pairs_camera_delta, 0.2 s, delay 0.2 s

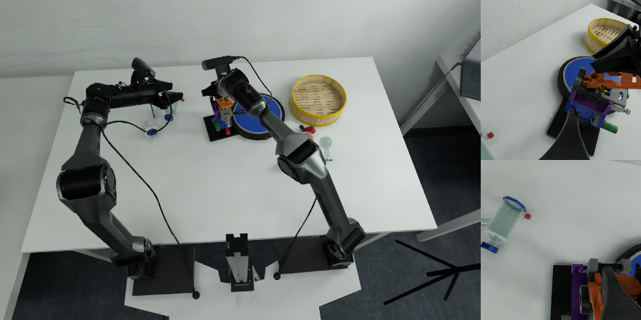R -68 -241 940, -23 -18 96, 94 -29 17, 18. L -205 -213 856, 73 -24 64, 62 62 -48, 54. Camera 924, -1 -46 -89

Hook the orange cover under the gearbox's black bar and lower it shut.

R: position x=+1 y=-1 z=+7 rotation rx=-0.2 ry=+0.5 rz=+0.1 grip=-15 | L: position x=+0 y=+0 z=+0 grip=+1
